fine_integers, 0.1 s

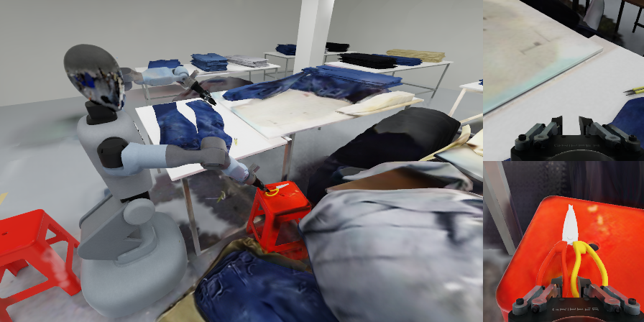R 717 -228 -239, 68 -4 -73, -5 -100 1, 20. L 648 341 169, 54 -53 -65, -70 -71 0, 23. Camera 59 -1002 635, 43 72 -55, 86 -52 0
71735,-22825,-23890,28911,-655,11454,2010,64829,34139,16874,24048,-9832,11082,2275

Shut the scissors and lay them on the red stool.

72221,-22903,-25772,28855,-846,11588,0,64825,34145,16867,24051,-9826,11079,2394
